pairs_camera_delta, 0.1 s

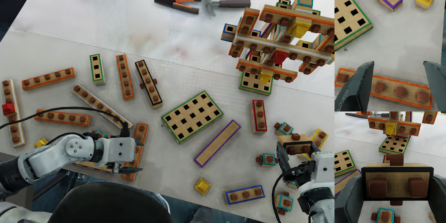R 288 77 556, -7 -76 65, 100 -6 3, 63. L -70 113 617, 75 22 62, -3 95 -30, 56. Camera 687, 0 -38 -92

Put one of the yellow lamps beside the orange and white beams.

R: position x=+0 y=+0 z=+0 rotation rx=+0.0 ry=-0.1 rz=+0.1 grip=-41 | L: position x=+31 y=+19 z=-1 rotation rx=-1.5 ry=+0.3 rz=+8.5 grip=+1
